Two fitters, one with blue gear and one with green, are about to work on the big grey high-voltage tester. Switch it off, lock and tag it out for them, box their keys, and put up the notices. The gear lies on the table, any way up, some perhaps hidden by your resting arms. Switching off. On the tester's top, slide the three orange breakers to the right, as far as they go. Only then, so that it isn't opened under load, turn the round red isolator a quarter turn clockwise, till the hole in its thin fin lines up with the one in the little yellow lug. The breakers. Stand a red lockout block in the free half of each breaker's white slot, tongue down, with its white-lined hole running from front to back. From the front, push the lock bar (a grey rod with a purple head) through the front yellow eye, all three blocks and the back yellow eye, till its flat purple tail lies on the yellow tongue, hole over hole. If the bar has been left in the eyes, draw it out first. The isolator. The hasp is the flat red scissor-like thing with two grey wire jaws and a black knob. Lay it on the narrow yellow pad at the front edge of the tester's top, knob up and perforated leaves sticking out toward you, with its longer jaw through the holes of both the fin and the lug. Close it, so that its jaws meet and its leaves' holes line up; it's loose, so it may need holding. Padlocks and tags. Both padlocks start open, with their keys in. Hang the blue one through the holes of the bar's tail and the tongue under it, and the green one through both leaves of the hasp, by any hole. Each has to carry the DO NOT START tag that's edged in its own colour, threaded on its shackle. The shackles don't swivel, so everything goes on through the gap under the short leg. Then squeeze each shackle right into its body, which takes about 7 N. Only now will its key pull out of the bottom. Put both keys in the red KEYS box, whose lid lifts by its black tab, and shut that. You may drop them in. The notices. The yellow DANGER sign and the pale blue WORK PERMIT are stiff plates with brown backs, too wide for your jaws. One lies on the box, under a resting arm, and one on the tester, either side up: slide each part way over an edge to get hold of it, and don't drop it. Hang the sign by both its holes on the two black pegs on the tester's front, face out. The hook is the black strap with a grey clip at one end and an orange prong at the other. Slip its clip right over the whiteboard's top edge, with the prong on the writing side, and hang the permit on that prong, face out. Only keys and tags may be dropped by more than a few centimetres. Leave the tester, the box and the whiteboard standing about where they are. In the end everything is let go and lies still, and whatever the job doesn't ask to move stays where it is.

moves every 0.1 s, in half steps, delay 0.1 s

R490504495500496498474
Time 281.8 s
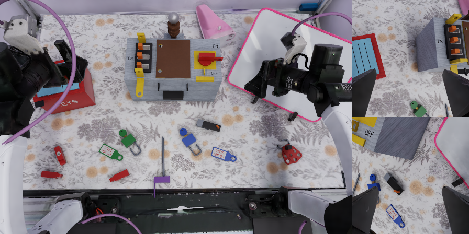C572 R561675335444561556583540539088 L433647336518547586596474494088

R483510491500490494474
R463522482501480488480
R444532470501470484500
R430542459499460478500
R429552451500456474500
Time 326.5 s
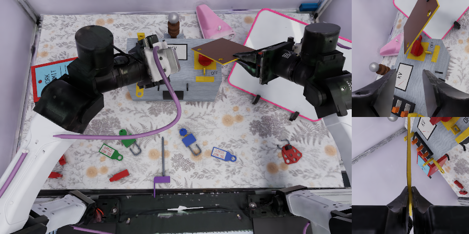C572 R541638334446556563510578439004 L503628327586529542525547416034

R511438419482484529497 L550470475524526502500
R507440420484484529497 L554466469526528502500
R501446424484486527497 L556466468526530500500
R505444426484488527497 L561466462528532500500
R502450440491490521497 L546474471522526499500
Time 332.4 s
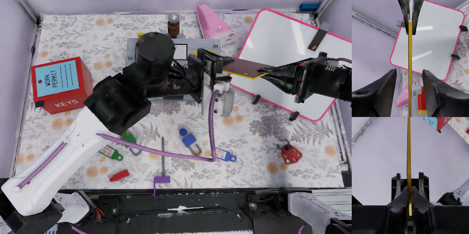C572 R546623316428549550498570429004 L532622316596521518498570428022

L500504500500500500478
hold
hold
hold
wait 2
R498502500500500500523
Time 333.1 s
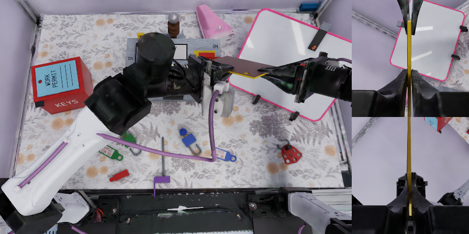C572 R546623316428549550498570428004 L532622316596521518498570429004

R498500500500500500523
R498500500500500500520
L498496498
R500502504 L498494498
R500502504 L498494498
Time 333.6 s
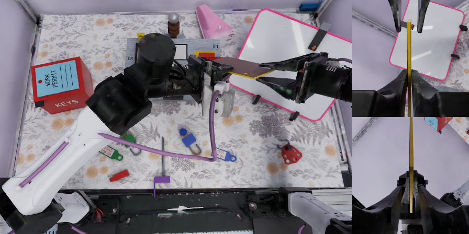C572 R546622316428549550498570429025 L532623317596521518498570428004

R500502504 L498496498
R510496497 L498496498
R521490489 L498496498
R529482482 L498496498
R534476472 L498496498
R528480468496494502500 L498514498494500506497
R524486467494492504500 L500530498487500513497
R512498475492492503500 L498560498479498521497
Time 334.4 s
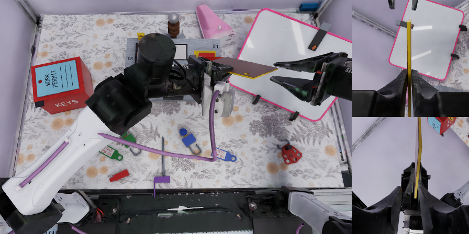C572 R553617314431548554497573432025 L532624316596523518497568427004

R501504482492492505500 L500582502472496526497
R493504486492492505500 L502584504474496524497
R495502492494494506500 L502594504470496526497
R494502494494494506500 L500596502470494528497
R496500496496496504500 L498590500472496526497
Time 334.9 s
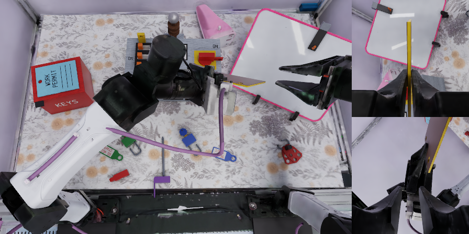C572 R554618312430549552498572430025 L531636316591537515490557419004

R496500498496496504500 L492596497470494528497
L490598493470494528497
L488588493472494526497
L482596495470492528497
L474606498468492532497
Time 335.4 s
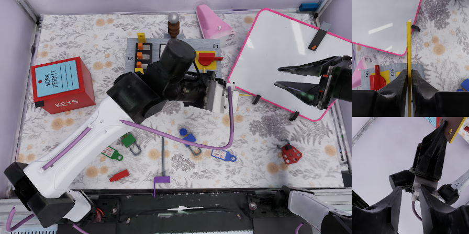C572 R554618311428549550498570429025 L529651316584552512486542411004

L474600498470492530497
L462602506470488530497
L451598513470484530497
L449590517472484528497
L439596518472482532497
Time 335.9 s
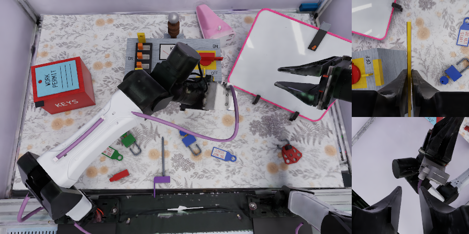C572 R554618311428549550498570429025 L524665318574566508487526404004

L435600516470482534497
L433594512472482532497
L425592511470484532497
L425586507472486532497
L430582502472488530497
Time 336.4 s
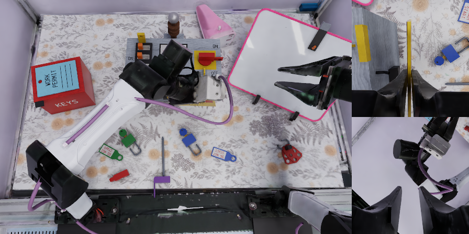C572 R554618311428549550498570429025 L513677322562578507495513401004

L442570496476492527497
L452552501479496523497
L460540505481498519497
L465532512483500515497
L473520512489502511497
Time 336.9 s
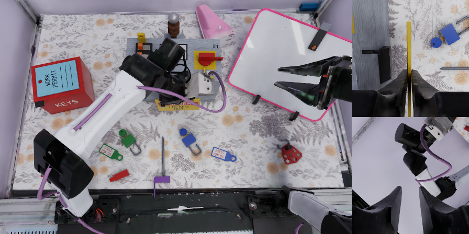C572 R554618311428549550498570429025 L505686325553585502501502400004

L481510509492504507497
L488504507494506506497
L493502510494506506497
L491504511494504506497
L491504509494504506497
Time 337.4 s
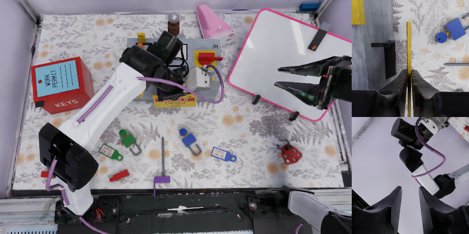C572 R554618311428549550498570429025 L504685328551586502501501400004

L490506503494504506497
L490508497494506504497
L490510495494506504497
L492510494494506504497
L492510495494504504497
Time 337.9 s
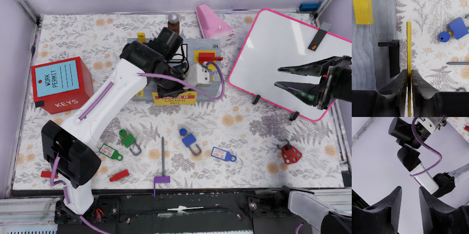C572 R554618311428549550498570429025 L503685329551586501501501400004

L494510496494504504497
L494510496494504502497
L496506496
L498502496
L504498496
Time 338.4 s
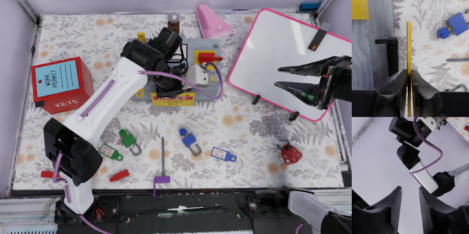C572 R554618311428549550498570429025 L502686329549587499500499400004

L506498496
L506498496
L506498496
L504498498
hold
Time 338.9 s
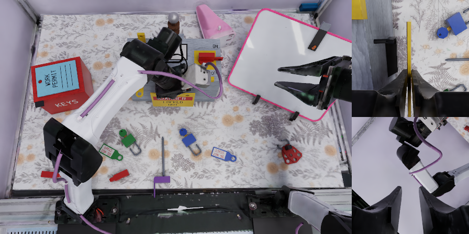C572 R554618311428549550498570429025 L502686329550587498499498400004

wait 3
L502500502
L502500504
L502500506502500500497
L500502506
L499502508
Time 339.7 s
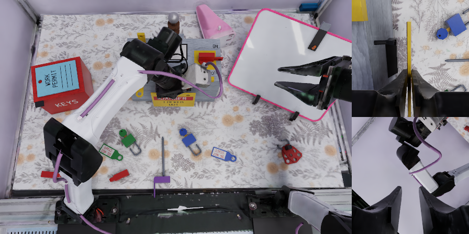C572 R554618311428549550498570429025 L503686329550587498499498400004

L499504508
L499504510
L497504510504500502497
L497502512
L497500512
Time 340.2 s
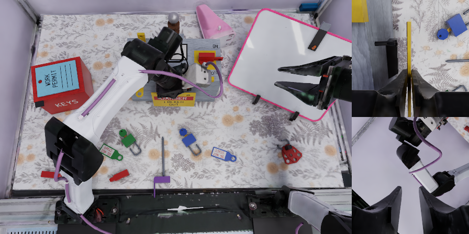C572 R554618311428549550498570429025 L503686329550587498499498400004

L497502514
L497502516
L495504516
L495504516
L493502514
L491502513
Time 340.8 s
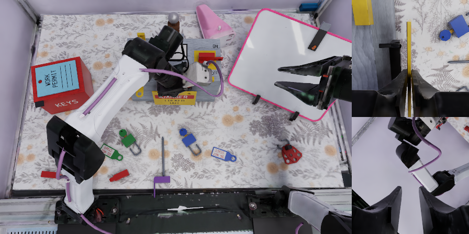C572 R554618311428549550498570429025 L503686331550586498499499400004

L491502513
L491502511
L491504511
L491504509
L491504509
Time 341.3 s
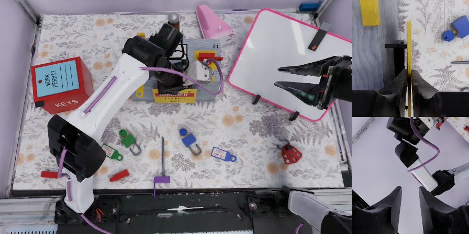C572 R554618311428549550498570429025 L504686332550586499499499400004

L491504511
L491504511
L491502513
L491502513
L493502514
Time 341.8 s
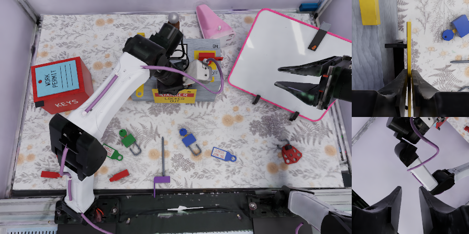C572 R554618311428549550498570429025 L503686332550587498499498400004

L493502512
L495500512
L495500510
L497500508
L498502504
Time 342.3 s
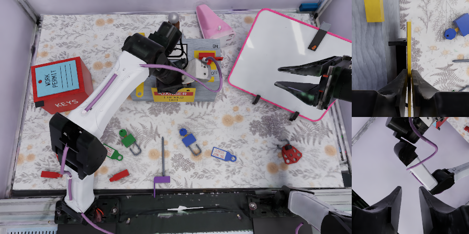C572 R554618311428549550498570429025 L503687333550587498499499400004

L498502504
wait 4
L498504504
L498506504
L500508506
L500508506502500500497
L500510506
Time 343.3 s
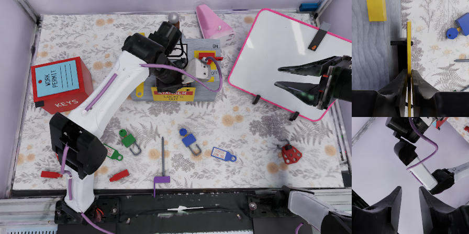C572 R554618311428549550498570429025 L503687334549587499499500400004

L498510504502498502497
L498510504
L498510504
L498510502
L498510502
L498510502
L498508502
hold
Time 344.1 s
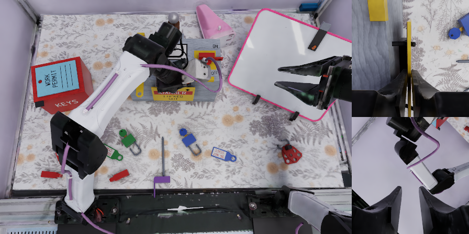C572 R554618311428549550498570429025 L502688334549587500499500400004

hold
hold
L500502502500500500514
L500502502500500500505
hold
L500500504
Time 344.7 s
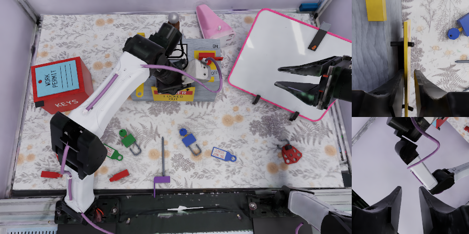C572 R554618311428549550498570429025 L502688334549587500500500400009

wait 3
L498498500
L496494500
L494492500
L494488500
L492486501
L490482501
L488480501
L490478501
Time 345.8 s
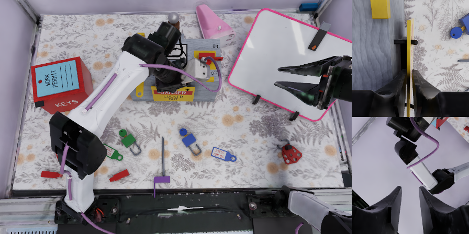C572 R554618311428549550498570429025 L502687335549587501499501400006

L490476499
L488474499
L486474497
L486474493
L491478491
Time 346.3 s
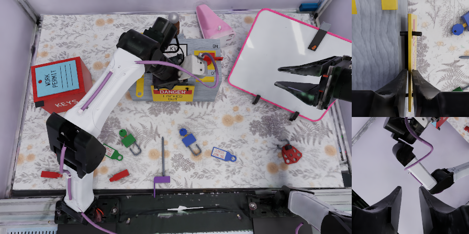C572 R554618311428549550498570429025 L500684336550587501500502400006

L493484492
L497490490
L499492490
L499492490
L499492490
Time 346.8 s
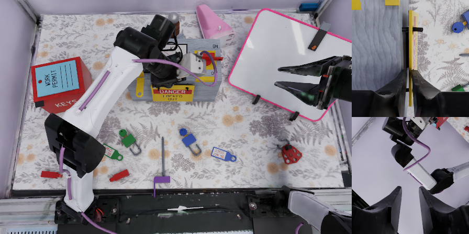C572 R554618311428549550498570429025 L499683337549587502499502400006

L499494490
L499498490
L499500490
L501502492
L502500496
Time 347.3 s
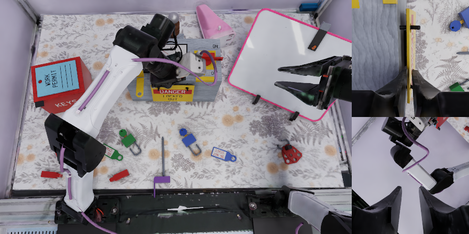C572 R554618311428549550498570429025 L498682336549587500499501400006

hold
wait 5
L494484496
L485468491502500498500
L476442500506492494528
L467422508513486491528
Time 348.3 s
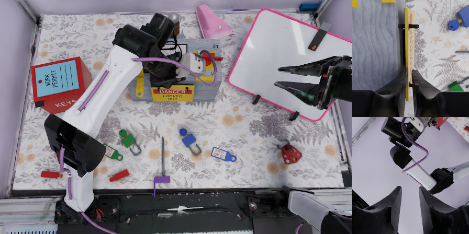C572 R554618311428549550498570429025 L498681335548587500500500400013

L454396525519472485521
L441374548531460484500
L428374560533452484500
L426390557531448486500
L447424541523460489500
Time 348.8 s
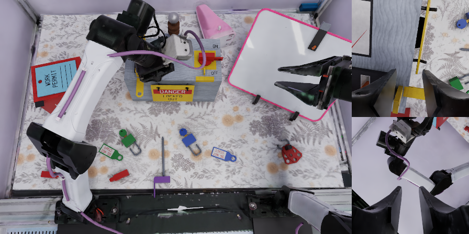C572 R554618311428549550498570429025 L488666342553583517519508402034

L441450544516456493500
L435468548510454495500
L441476538508460497500
L429484540506456498500
L427492539504454498500
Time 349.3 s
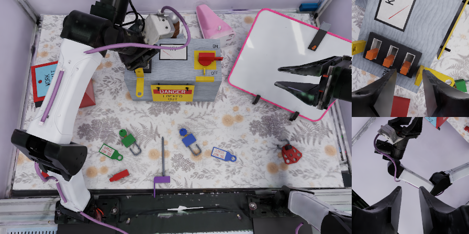C572 R554618311428549550498570429025 L478662349549581532541511409034

L442492528504462500500
L430498532502458500500
L424502533500456500500
L434502528500462500500
L424510531500456500500
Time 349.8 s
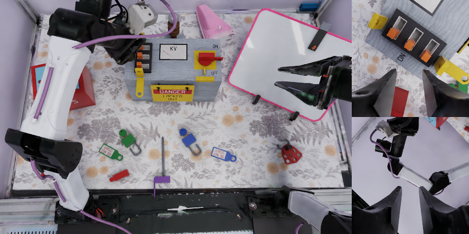C572 R554618311428549550498570429025 L466663355542582540559509420034

L420516533498454500500
L434516528498460500500
L424516529500456500500
L420524533498452500500
L434524528498460500500
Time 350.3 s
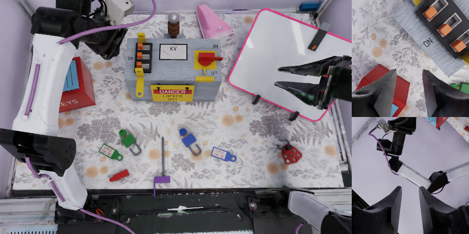C572 R554618311428549550498570429025 L454666359533583546575506435034

L424526527498456500500
L418532529498454500500
L430534524498460500500
L420536523496456500500
L416538523496452500500
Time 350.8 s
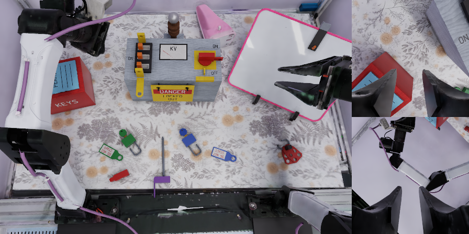C572 R554618311428549550498570429025 L443668361524583550587504451034

L429534519496458500500
L419538517496454500500
L413538514498452500500
L425534513498458500500
L417534513500456500500
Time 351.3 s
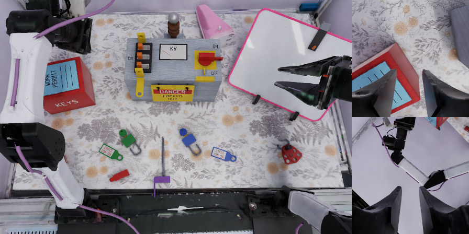C572 R554618311428549550498570429025 L428674363512585551597501475034

L413534512500452500500
L427532511500460500500
L421536507500456500500
L424538505498458500500
L428538503498460502500
